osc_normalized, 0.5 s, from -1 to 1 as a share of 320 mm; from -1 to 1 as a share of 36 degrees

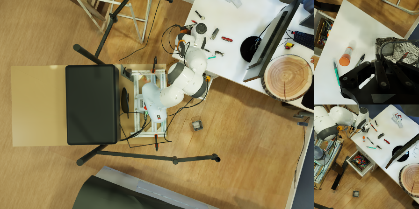R 283 469 130, -3 10 -99, -11 99 10, 6. Camera 49 -12 1982, -2 0 -100, 100 -3 -2

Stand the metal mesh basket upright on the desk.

[0.000, 0.000, -0.001, 0.000, 0.000, 0.000, 0.99]
